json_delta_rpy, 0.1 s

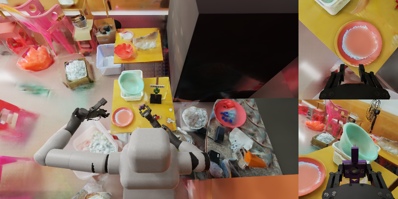R 457 47 216, 83 55 -9, 54 -77 34, 48. L 425 336 206, 40 -41 -82, -72 -70 0, 30. Camera -83 4 1414, 46 -1 -89, -2 -100 0

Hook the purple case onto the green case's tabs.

{"right": {"position": {"x": 2.5, "y": -15.3, "z": 2.4}, "rotation": {"roll": 3.2, "pitch": 0.2, "yaw": -5.4}, "grip": 0.50}}
